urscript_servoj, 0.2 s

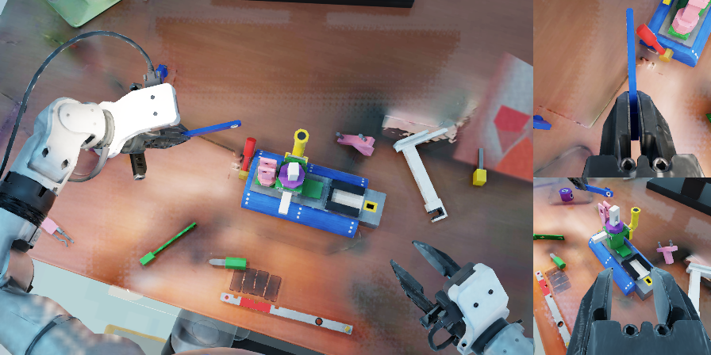R joints -44 -107 92 -31 70 -35 21, 222 -136 183, 54 77 -35, 82 -57 -1, 32. L joints -39 72 -39 13 -40 21 -58, 317 182 99, 33 -64 -70, -88 -47 1, 6. Camera 97 3 961, 22 6 -97, 26 -96 0
servoj([-0.7692, -1.8692, 1.6018, -0.5433, 1.2223, -0.6047, 0.3686]) # right
rq_move(158) # right
servoj([-0.6782, 1.2591, -0.6749, 0.2236, -0.6985, 0.3687, -1.0155]) # left
rq_move(237) # left

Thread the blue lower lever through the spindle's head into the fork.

rq_move(155) # right
servoj([-0.8354, 1.1407, -0.7522, 0.4854, -0.5282, 0.0900, -1.3586]) # left
rq_move(255) # left
